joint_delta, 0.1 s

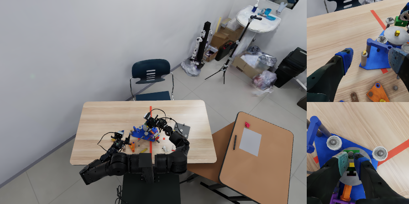R joints 43 18 -56 65 40 21 -36, 383 33 140, 37 61 -70, 85 -53 -1, 7. L joints 23 -63 22 110 -50 9 -12, 281 180 190, 87 -35 -35, -37 -93 2, 50. Camera -172 -30 1359, 53 0 -85, -1 -100 -1

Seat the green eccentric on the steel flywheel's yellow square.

R492493489474478500533493 L548412451543429516539501
